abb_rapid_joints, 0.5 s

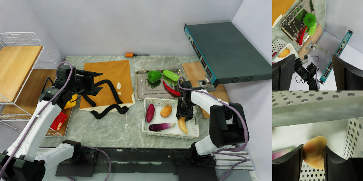R joints 9 88 48 -47 3 21, 213 -266 32, 7 -4 -100, -22 -98 2, 32. L joints -12 61 60 -37 9 -94, 305 177 273, 75 -31 -59, 60 -6 80, 64. Camera -150 -24 888, 55 3 -84, 2 -100 -2
T_ROB_R: MoveAbsJ [9.3,88.4,47.6,-47.0,2.5,21.1], vmax, fine, tool0;
T_ROB_R: g_MoveTo 31.6;
T_ROB_L: MoveAbsJ [-12.1,60.7,59.9,-37.1,8.6,-94.2], vmax, fine, tool0;
T_ROB_L: g_MoveTo 64.1;

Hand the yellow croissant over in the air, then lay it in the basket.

T_ROB_R: MoveAbsJ [9.3,88.4,46.3,-46.4,1.3,20.2], vmax, fine, tool0;
T_ROB_R: g_MoveTo 8.5;
T_ROB_L: g_MoveTo 64.4;
